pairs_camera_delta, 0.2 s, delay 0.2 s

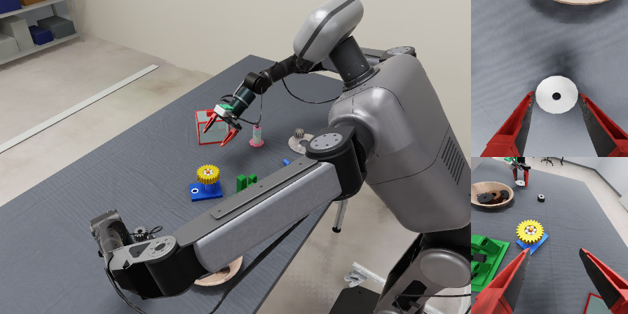R -69 -72 1274, -63 78 -6, -74 -57 36, 77. L -255 325 996, 13 73 67, 42 57 -71, 62. Camera 906, 0 -78 -63

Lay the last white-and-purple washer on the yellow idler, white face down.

R: position x=+48 y=-14 z=-39 rotation rx=+6.4 ry=-11.7 rz=+6.4 grip=+1 | L: position x=+0 y=+0 z=+0 grip=-41
